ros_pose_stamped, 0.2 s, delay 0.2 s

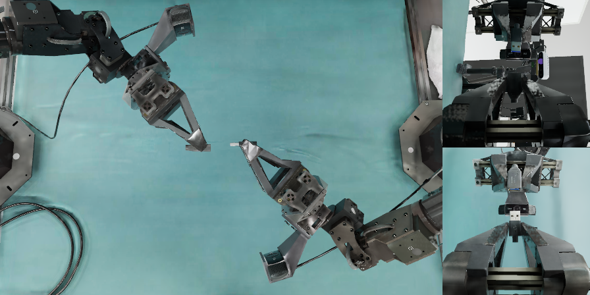R -45 -43 263, 64 75 13, -19 -1 98, 13. L -29 29 266, -70 -70 -18, -22 -3 98, 16. Camera -154 4 794, 21 -1 -98, -2 -100 1
right_pose: {position: {x: -0.0454, y: -0.0427, z: 0.2626}, orientation: {x: 0.184, y: 0.632, z: 0.686, w: 0.311}}
right_gripper: {position: 0.0130}
left_pose: {position: {x: -0.0287, y: 0.0293, z: 0.2658}, orientation: {x: 0.688, y: -0.340, z: -0.206, w: 0.607}}
left_gripper: {position: 0.0164}

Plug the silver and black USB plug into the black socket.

right_pose: {position: {x: -0.0454, y: -0.0361, z: 0.2675}, orientation: {x: 0.184, y: 0.627, z: 0.691, w: 0.309}}
right_gripper: {position: 0.0000}
left_pose: {position: {x: -0.0268, y: 0.0229, z: 0.2648}, orientation: {x: 0.690, y: -0.326, z: -0.197, w: 0.615}}
left_gripper: {position: 0.0000}
